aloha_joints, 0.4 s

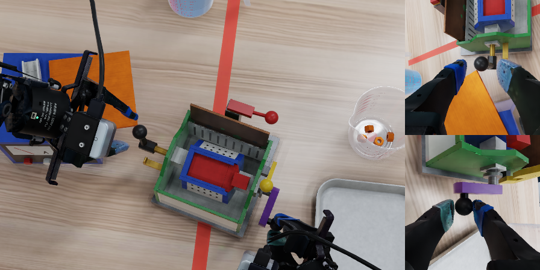R joints -9 40 -44 86 -30 -7 -5, 238 -97 52, 70 42 -58, 69 -19 70, 19. L joints -51 -48 79 65 10 -35 -38, 317 110 139, 14 -75 -65, -88 20 -42, 33. Camera 57 -20 913, 33 4 -94, 13 -99 0
[-0.891, -0.836, 1.381, 1.142, 0.177, -0.616, -0.657, 0.37, -0.161, 0.706, -0.775, 1.493, -0.523, -0.128, -0.090, 0.21]

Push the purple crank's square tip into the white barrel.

[-0.869, -0.747, 1.313, 0.936, 0.336, -0.604, -0.875, 0.35, -0.160, 0.700, -0.777, 1.489, -0.526, -0.139, -0.076, 0.17]
